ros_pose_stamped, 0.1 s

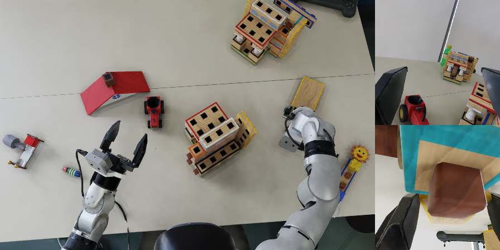R 382 -330 14, 43 -26 -86, 52 86 0, 63. L 318 124 174, 84 -48 25, -54 -80 26, 75. Camera 69 12 950, 31 -2 -95, -8 -100 0
right_pose: {position: {x: 0.3825, y: -0.3295, z: 0.0141}, orientation: {x: 0.258, y: 0.931, z: -0.071, w: 0.250}}
right_gripper: {position: 0.0631}
left_pose: {position: {x: 0.3180, y: 0.1244, z: 0.1745}, orientation: {x: 0.606, y: -0.076, z: 0.729, w: 0.308}}
left_gripper: {position: 0.0754}

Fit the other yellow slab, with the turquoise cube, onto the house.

right_pose: {position: {x: 0.3813, y: -0.3273, z: 0.0404}, orientation: {x: 0.258, y: 0.931, z: -0.070, w: 0.249}}
right_gripper: {position: 0.0498}
left_pose: {position: {x: 0.3179, y: 0.1243, z: 0.1745}, orientation: {x: 0.605, y: -0.076, z: 0.730, w: 0.309}}
left_gripper: {position: 0.0767}
